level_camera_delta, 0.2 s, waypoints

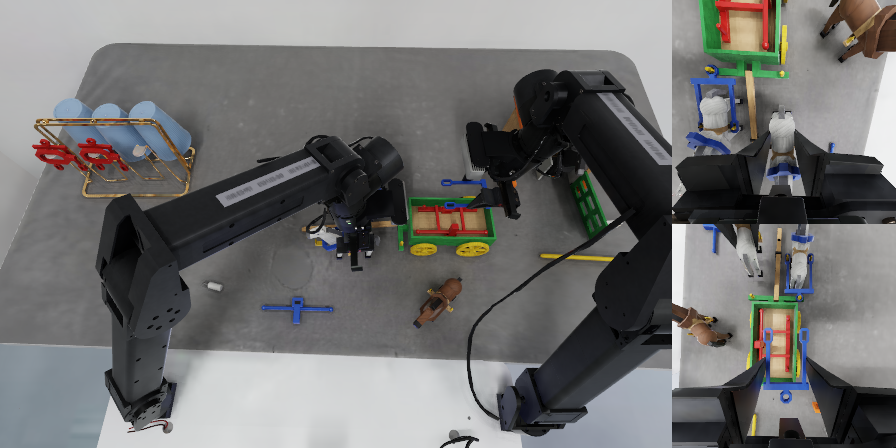R 228 590 341, -35 94 0, 0 0 100, 51. L 29 636 273, 17 98 0, 3 -1 -100, 30. Camera 717, -2 90 43, 100 2 0

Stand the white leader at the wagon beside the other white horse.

R500500500500500500490 L508500501501502499487
